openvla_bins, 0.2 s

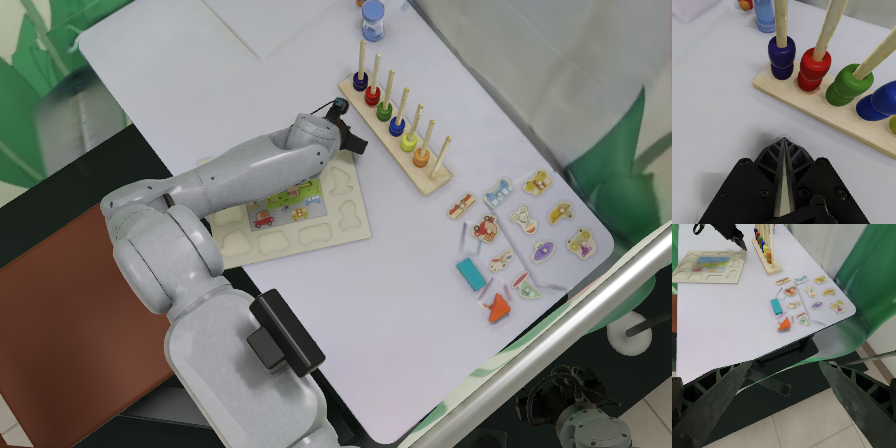R 343 252 1587, -14 -33 93, 97 -24 6, 78. L 8 -184 1877, 21 -23 95, 91 40 -10, 0. Camera 1780, 0 -26 -97

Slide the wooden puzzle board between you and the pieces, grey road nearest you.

128 128 128 128 128 128 254 130 131 127 127 130 128 0
